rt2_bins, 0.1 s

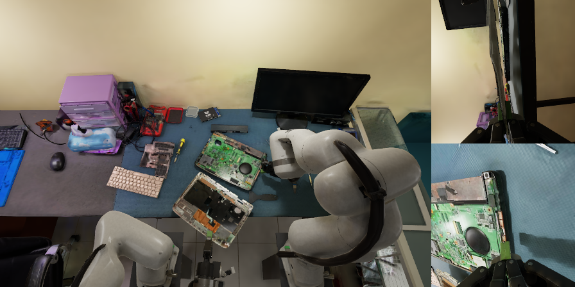R 355 -168 49, 23 44 -87, -41 -76 -50, 0. L 62 84 40, 100 -8 0, 0 -1 -100, 5. Camera -118 33 1178, 48 2 -88, 1 -100 -2

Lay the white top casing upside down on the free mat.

0 128 128 128 128 128 128 255 128 127 124 128 128 128 255
